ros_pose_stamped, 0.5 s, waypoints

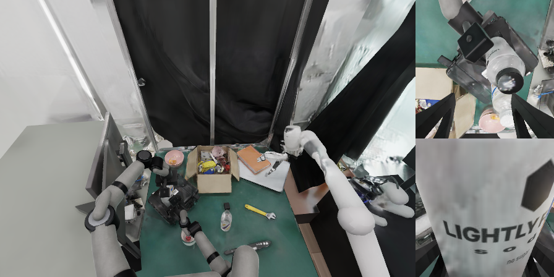R 501 149 203, 73 67 -13, 67 -74 1, 66. L 481 109 385, 0 1 -100, 2 100 1, 57. Camera -60 -65 1280, 69 -4 -72, -8 -100 -2
right_pose: {position: {x: 0.5010, y: 0.1492, z: 0.2028}, orientation: {x: -0.698, y: -0.274, z: -0.618, w: 0.235}}
right_gripper: {position: 0.0661}
left_pose: {position: {x: 0.4812, y: 0.1092, z: 0.3851}, orientation: {x: 0.010, y: 1.000, z: 0.006, w: 0.000}}
left_gripper: {position: 0.0573}

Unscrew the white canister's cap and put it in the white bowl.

right_pose: {position: {x: 0.4870, y: 0.1256, z: 0.2107}, orientation: {x: -0.699, y: -0.267, z: -0.621, w: 0.235}}
right_gripper: {position: 0.0541}
left_pose: {position: {x: 0.4811, y: 0.1092, z: 0.3851}, orientation: {x: 0.011, y: 1.000, z: 0.006, w: 0.000}}
left_gripper: {position: 0.0588}
